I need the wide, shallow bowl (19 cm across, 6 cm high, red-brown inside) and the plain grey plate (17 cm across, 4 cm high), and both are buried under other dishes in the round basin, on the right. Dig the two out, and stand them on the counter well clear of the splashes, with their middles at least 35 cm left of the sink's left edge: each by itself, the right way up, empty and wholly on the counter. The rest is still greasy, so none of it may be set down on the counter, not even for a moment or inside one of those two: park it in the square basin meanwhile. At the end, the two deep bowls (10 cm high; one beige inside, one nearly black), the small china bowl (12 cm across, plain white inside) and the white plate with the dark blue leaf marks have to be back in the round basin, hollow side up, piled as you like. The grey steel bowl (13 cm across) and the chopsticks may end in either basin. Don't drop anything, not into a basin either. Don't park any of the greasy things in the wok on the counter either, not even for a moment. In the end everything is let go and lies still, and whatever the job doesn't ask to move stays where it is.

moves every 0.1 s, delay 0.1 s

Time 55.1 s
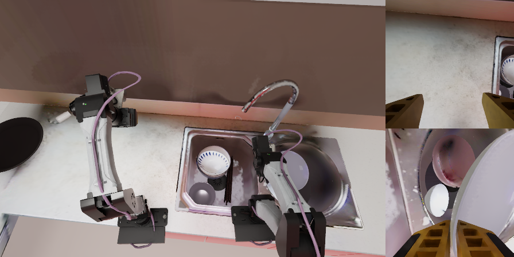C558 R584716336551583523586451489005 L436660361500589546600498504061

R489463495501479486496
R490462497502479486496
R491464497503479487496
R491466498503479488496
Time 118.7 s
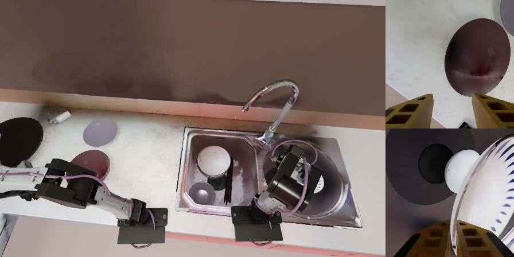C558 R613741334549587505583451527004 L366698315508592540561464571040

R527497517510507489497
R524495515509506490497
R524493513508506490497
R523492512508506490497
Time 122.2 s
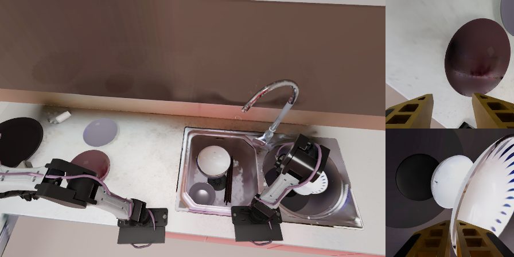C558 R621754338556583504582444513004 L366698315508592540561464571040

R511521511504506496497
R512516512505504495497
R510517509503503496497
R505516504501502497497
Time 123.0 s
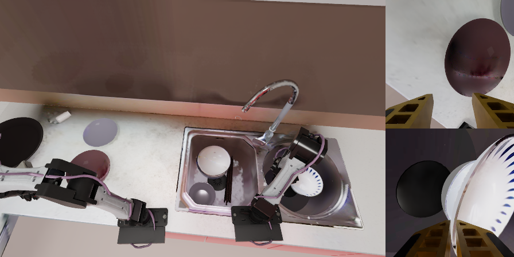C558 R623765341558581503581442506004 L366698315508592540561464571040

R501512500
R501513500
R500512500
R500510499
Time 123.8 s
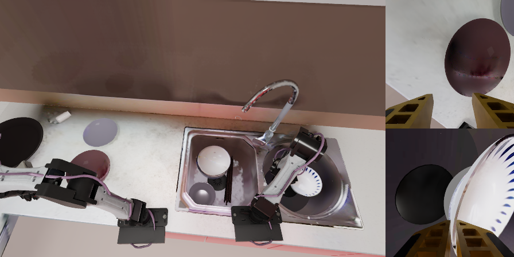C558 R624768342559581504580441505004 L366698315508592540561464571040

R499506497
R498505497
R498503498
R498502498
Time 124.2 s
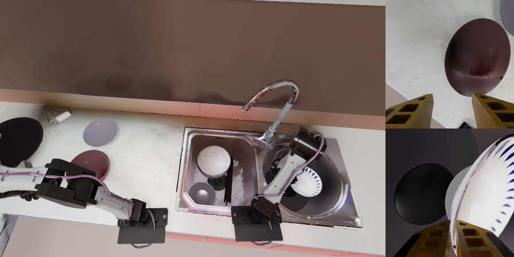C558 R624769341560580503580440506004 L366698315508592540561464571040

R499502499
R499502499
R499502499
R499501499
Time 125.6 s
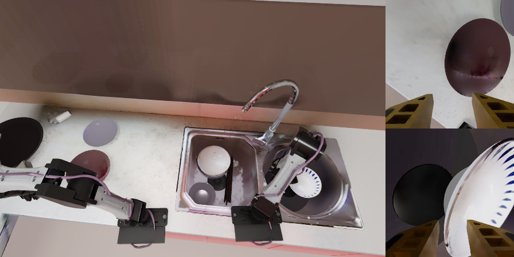C558 R624769341561580503579439505029 L366698315508592540561464571040

R477469495499497504500
R478459495499496505500
R481457490496492507500
R477462485493487510500
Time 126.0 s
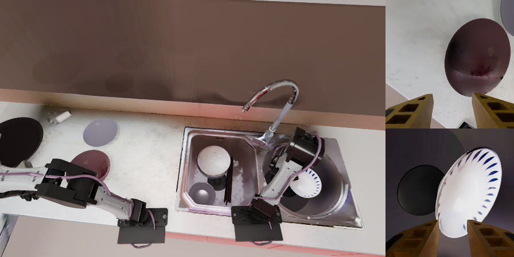C558 R621757343562578507578437505029 L366698315508592540561464571040

R469469481489481513500
R464473479487476515500
R459479479485473515500
R454483479484471515500
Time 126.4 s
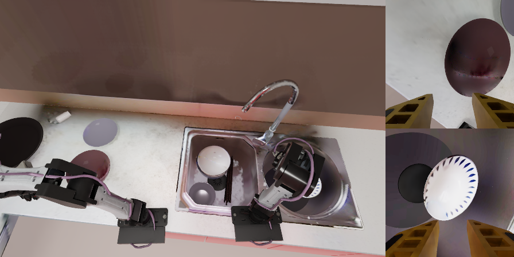C558 R618741342559579515577439518029 L366698315508592540561464571040

R448489481484470514500
R445491483484470514500
R442495487484470514500
R442496488485470513500
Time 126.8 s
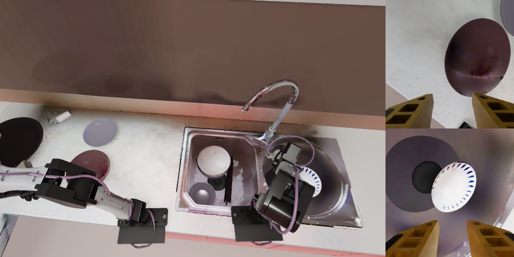C558 R608732339551583522572445542029 L366698315508592540561464571040

R442496491486471512500
R444494495488472511500
R459497495491480510500
R459501495491482509500
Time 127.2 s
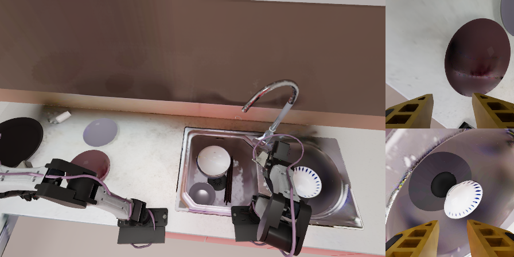C558 R593728339539588526559454567029 L366698315508592540561464571040

R456502496491481509500
R462501498493483507500
R462501498494485507500
R459503498495484508500
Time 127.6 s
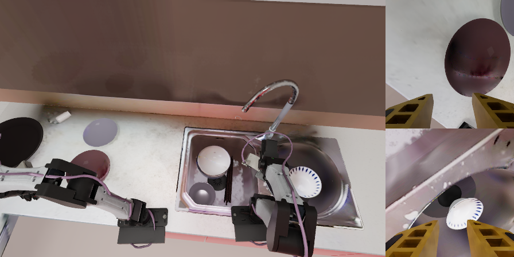C558 R582729340531591527546461580029 L366698315508592540561464571040

R462503499495486507500
R461505498495486507500
R459508498494486507500
R462507498495487507500
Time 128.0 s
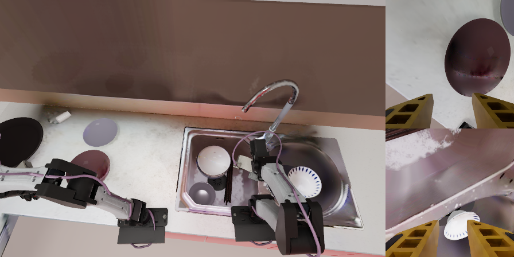C558 R572730341524593529532465588029 L366698315508592540561464571040

R462509498495487507500
R459509501496486507500
R459508501496486507500
R458509502497486508500
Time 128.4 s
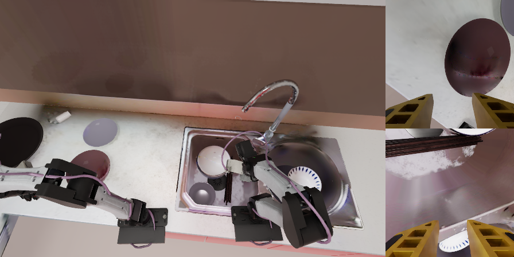C558 R561733340517595527516470594029 L366698315508592540561464571040

R456509503497486508500
R457509502497486508500
R457510502497486507500
R460509501498487507500
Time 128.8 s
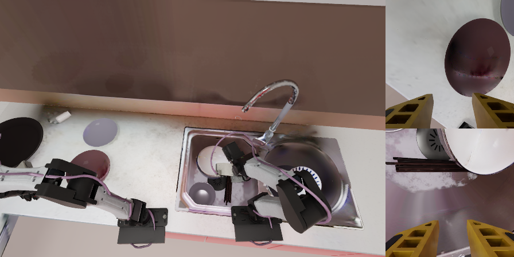C558 R549737341510596527501473596029 L366698315508592540561464571040

R462508500497488507500
R467506500497490507500
R472505500497492506500
R476504498497493505500
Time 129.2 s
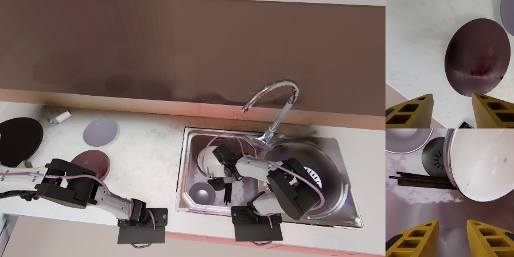C558 R540740342505596527489473596029 L366698315508592540561464571040

R480504496497494505500
R483503495496495504500
R484503495496495504500
R484503494496495504500
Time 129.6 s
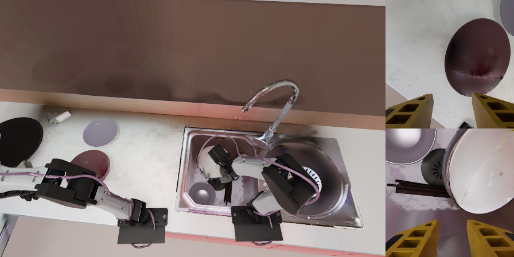C558 R535741343502596528485473595029 L366698315508592540561464571040

R485503494496495504500
R486503494496495503500
R489502494496496503500
R492501494496497503500
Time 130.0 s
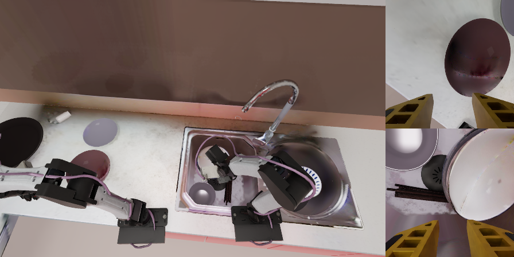C558 R532742343500596528482473594029 L366698315508592540561464571040

R494501493496498503500
R495501492495498503500
R495501492495498502500
R495501492495498502500
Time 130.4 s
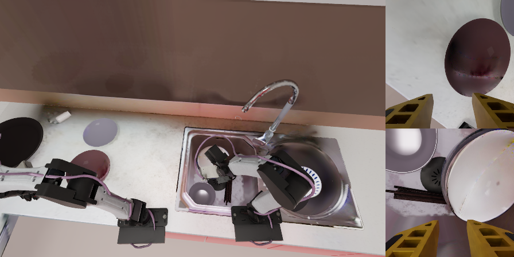C558 R531742343499596528481472594029 L366698315508592540561464571040

R497501493496498501500
R498501494497498501500
R500501495
R501501496
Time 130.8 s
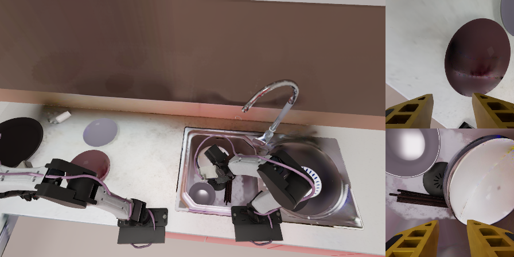C558 R530742342496597526481474595029 L366698315508592540561464571040

R501501498
hold
hold
hold
R501512502500500499521
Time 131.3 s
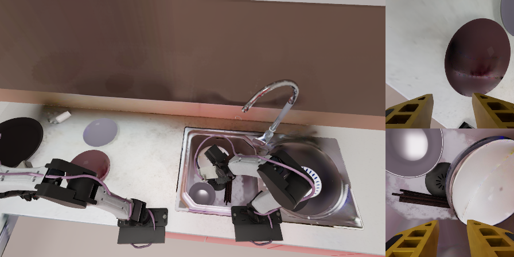C558 R530742342496597524480475595029 L366698315508592540561464571040

R500523505500500499521
R500536508500500500511
R499540512
R496534515504501503500
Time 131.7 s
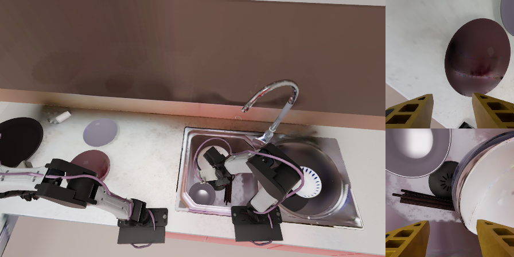C558 R531750341499598520478480596049 L366698315508592540561464571040

R493527517505501504500
R492521517506501504500
R494519515505501504500
R496512512504501503500
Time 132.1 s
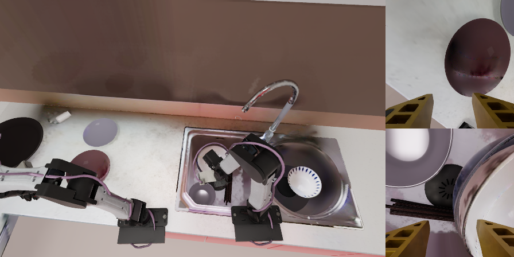C558 R530760343499598521478479595049 L366698315508592540561464571040

R497510512504501503500
R497509511503501502500
R498511509502501502500
R498508508
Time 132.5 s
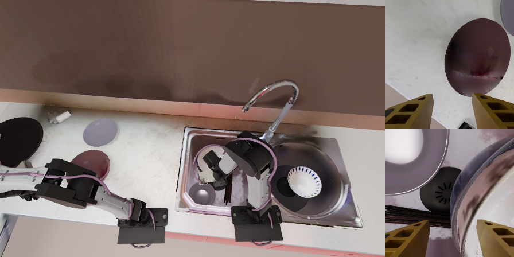C558 R529764345498598522479478595049 L366698315508592540561464571040

R498506508503501502500
R498507508502501502500
R499509508
R499509507
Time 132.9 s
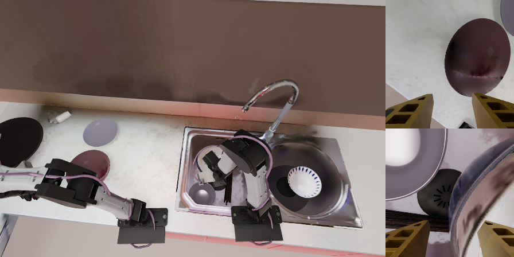C558 R529766345498597522479478595049 L366698315508592540561464571040

R499507507
R499505506
R500503505
R500502504
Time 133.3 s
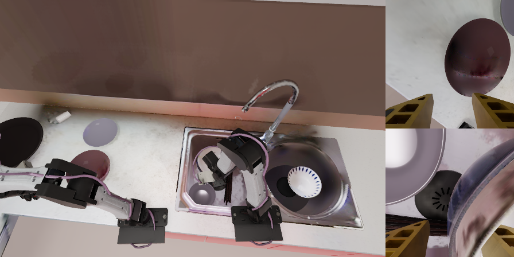C558 R529768346497597522479478595049 L366698315508592540561464571040

R500501504
R501501503
R501501503
R501501502
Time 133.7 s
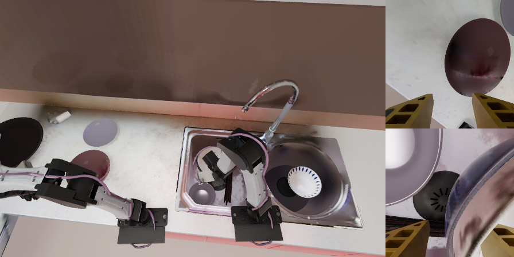C558 R529768347497597523479477595049 L366698315508592540561464571040

hold
hold
hold
hold
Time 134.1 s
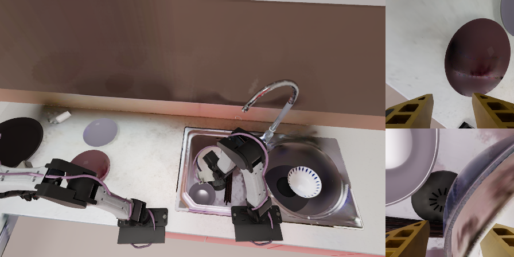C558 R529769347497597523480476595049 L366698315508592540561464571040

hold
R500501499500500500460
R501501499500500500460
R501500499500500500469
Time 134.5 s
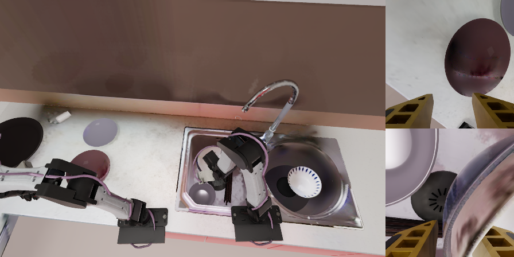C558 R529769347497597523480477595022 L366698315508592540561464571040

R500499501501500500488
R500499501501500500488
R500499501501500500489
R500488501
R500477501
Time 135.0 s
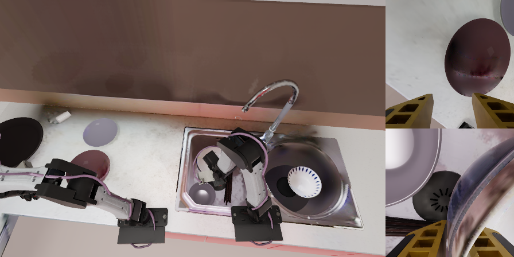C558 R529769347497597523480477595012 L366698315508592540561464571040

R502460498501501500490
R504446496501502500490
R506435500504504500490
R505429508508506501490
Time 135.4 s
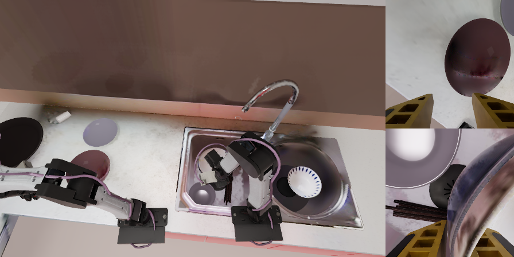C558 R532760341498599515479485597012 L366698315508592540561464571040

R507426511509507501490
R511426510508509501490
R514423510508510500490
R516420509509511500490
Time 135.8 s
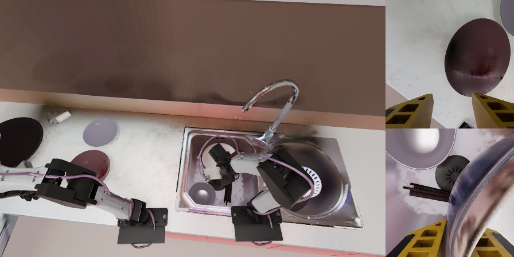C558 R535742339498599516484484597012 L366698315508592540561464571040

R518416508510511500490
R521414508511512500490
R525413507512513500490
R529413505513513500490
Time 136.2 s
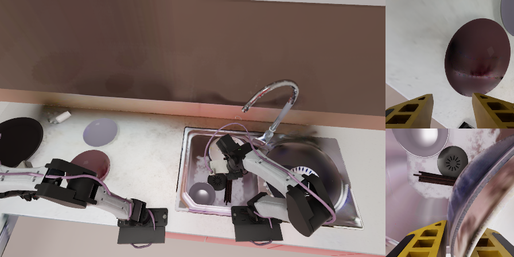C558 R541721337499599516493484598012 L366698315508592540561464571040

R533415503514514499490
R537416501515515499490
R544420500517517498490
R550423500518519498490
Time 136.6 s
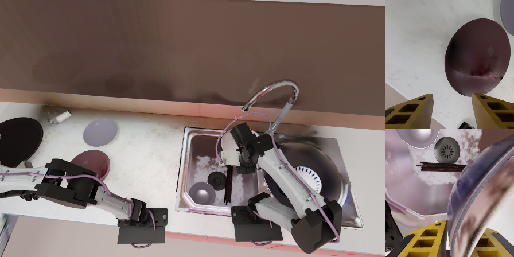C558 R550700335501598519508481598012 L366698315508592540561464571040

R551439501518520497490
R550452502516519496490
R536466505515512495490
R535474508513511495490
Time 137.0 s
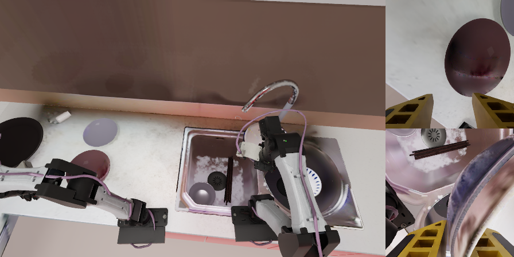C558 R565688332507598521533478592012 L366698315508592540561464571040

R537477511513512495490
R534477516515510495490
R538485517513511493490
R539492519512510493490
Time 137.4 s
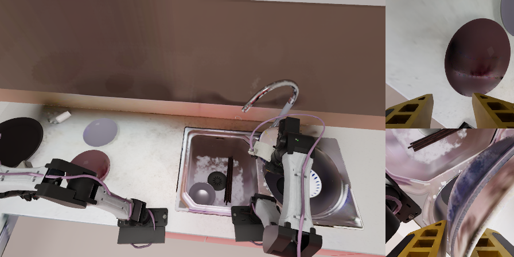C558 R575689329509598515549482585012 L366698315508592540561464571040

R540496521512510493490
R544503521511511492490
R545506522511510491490
R547508523511511491490
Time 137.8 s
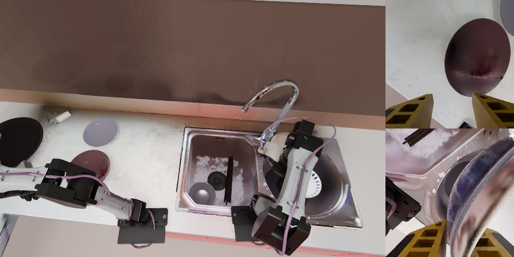C558 R584694328509599510561487578012 L366698315508592540561464571040

R540500524512507490490
R541501524512507489490
R544503523512508488490
R548509521511510488490
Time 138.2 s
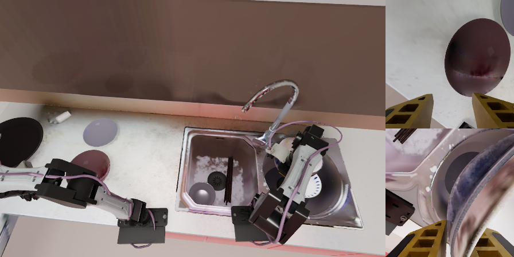C558 R592702329508599507570490571012 L366698315508592540561464571040

R542504520510508488490
R543504520510508487490
R547504520511509486490
R552510520510511486490
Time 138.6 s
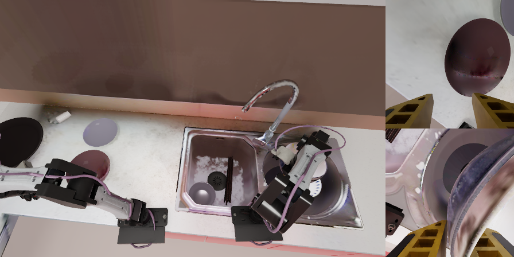C558 R599711330508600504577491563012 L366698315508592540561464571040

R546504518510509486490
R547504518509509486490
R548503518510509485490
R550505518510510485490
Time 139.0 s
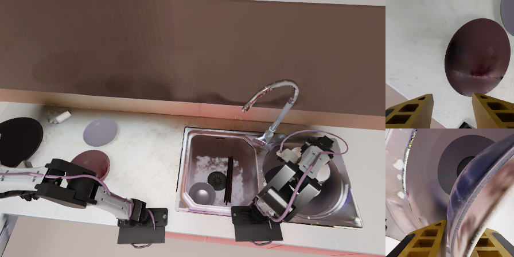C558 R606719330508600503582492556012 L366698315508592540561464571040

R548504517509510485490
R540494517509507485490
R538491518509506485490
R538490517509506485490
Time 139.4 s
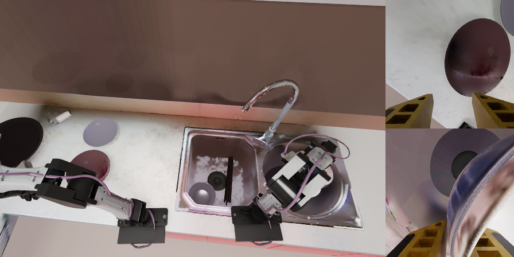C558 R611726330508600503586491550012 L366698315508592540561464571040

R537492516508506486490
R535492514507506487490
R533489514507506487490
R533488514507505486490
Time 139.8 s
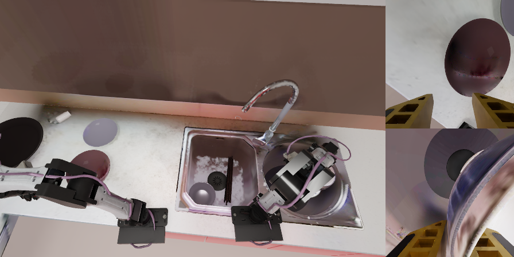C558 R615730331509600503588490547012 L366698315508592540561464571040

R533487514507505486490
R534488513507505486490
R533487513507505486490
R530485513507504486490
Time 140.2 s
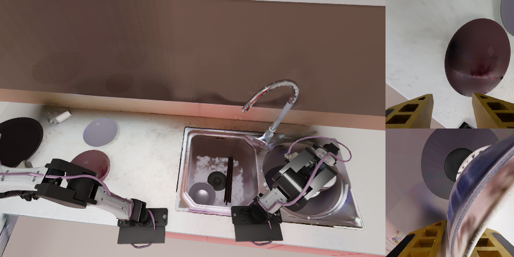C558 R616732331510599503589490544012 L366698315508592540561464571040

R528483513506503486490
R527482513506502487490
R527482513506502487490
R527482513506502487490
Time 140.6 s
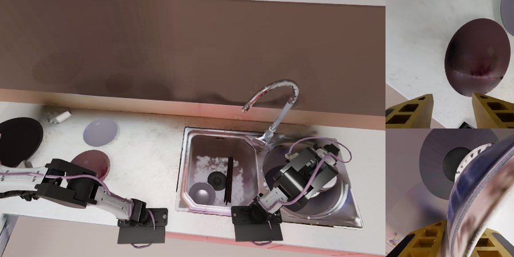C558 R617732331510599504590489543012 L366698315508592540561464571040

R526482513506502487490
R523483512505502489490
R519483510505501491490
R515485509504501493490
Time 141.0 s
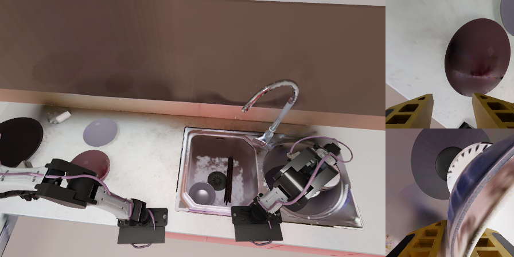C558 R620731333516599505590484541012 L366698315508592540561464571040

R510489506503500495490
R505495503502500497490
hold
R498501499
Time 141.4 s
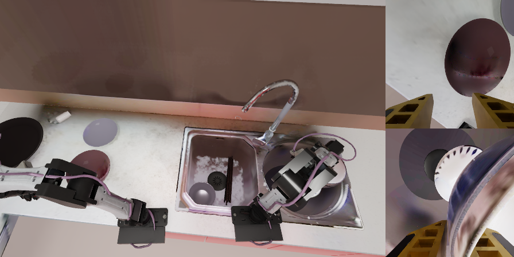C558 R624728335521597509589477540012 L366698315508592540561464571040

R498502499
R498502499
R498502499
R498502499
R498502499
R498501499
R498502499
R498502499
R498502499
R499502499
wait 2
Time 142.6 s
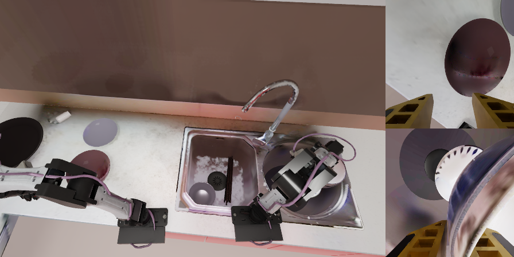C558 R624728335521597509589477540012 L366698315508592540561464571040

hold
R499516500
R499531500
R499530500500501501490
R500537501
R503539502
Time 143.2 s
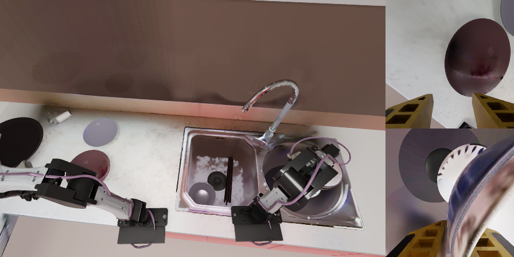C558 R622734334521597509589477540012 L366698315508592540561464571040

R506538504501501500490
R506535503
R505530503
R505524503
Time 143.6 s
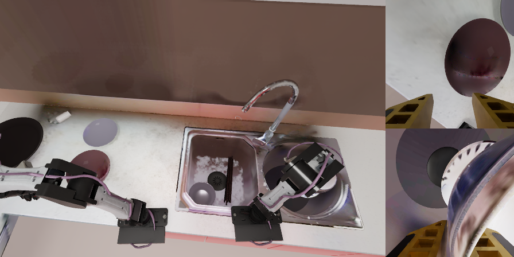C558 R623745333520598508589479540012 L366698315508592540561464571040

R503522503
R501520502
R499519501
R498518500
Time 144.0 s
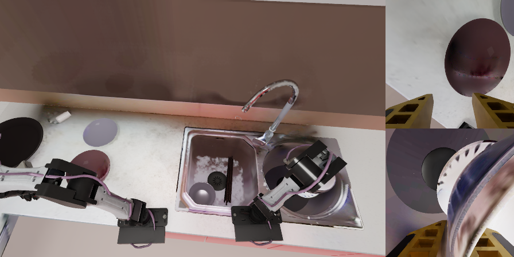C558 R624749334522597509589476539012 L366698315508592540561464571040

R497516499
R496516499
R496517499
R495518499
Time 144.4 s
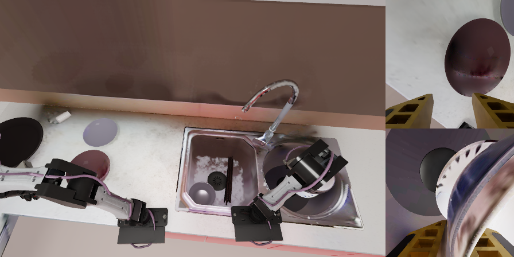C558 R625752335523597510589476539012 L366698315508592540561464571040

R495515498500500503490
R494512498500500503490
R495510498
R495509499
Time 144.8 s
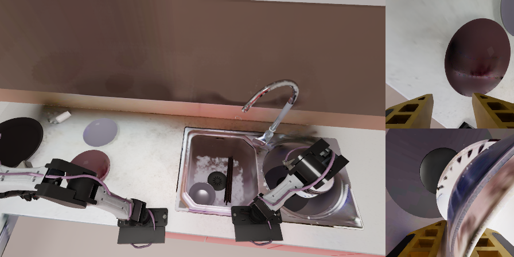C558 R625754335522597510589476539012 L366698315508592540561464571040

R495509499
R494510498499500503490
R494509498499500503490
R494507498499500503490
